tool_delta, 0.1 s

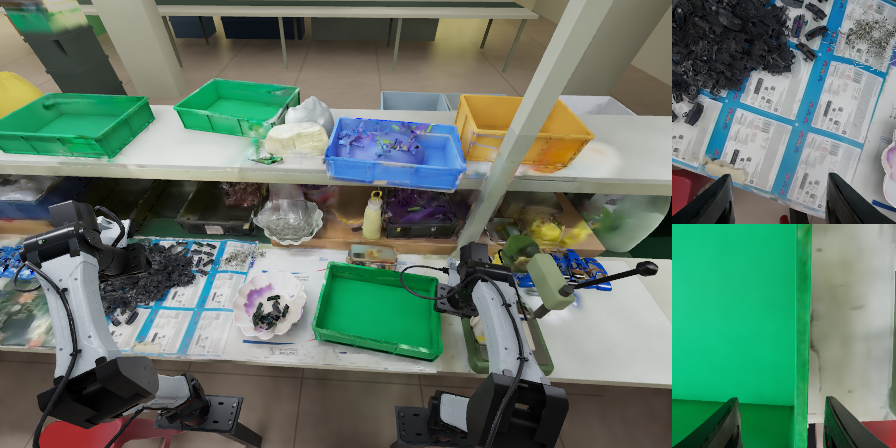R 292 727 355, -8 97 21, 98 11 -17, 41. L -489 579 391, -13 89 44, 96 0 28, 47. Camera 880, 0 74 68, 100 0 0

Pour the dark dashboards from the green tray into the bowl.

R507504491498503499501 L500500500500500500501
